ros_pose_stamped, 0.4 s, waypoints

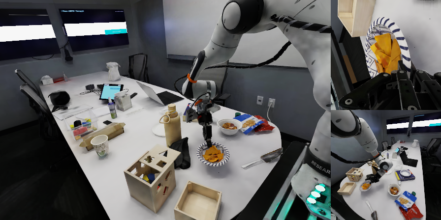R 402 -22 80, -58 53 -62, 47 -41 -78, 9. Camera 19 524 594, 72 -55 -42, -64 -76 -10
pose: {position: {x: 0.4019, y: -0.0217, z: 0.0805}, orientation: {x: -0.822, y: -0.369, z: 0.173, w: 0.397}}
gripper: {position: 0.0095}

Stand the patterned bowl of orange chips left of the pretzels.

pose: {position: {x: 0.4148, y: -0.0294, z: 0.0406}, orientation: {x: -0.817, y: -0.382, z: 0.170, w: 0.397}}
gripper: {position: 0.0350}
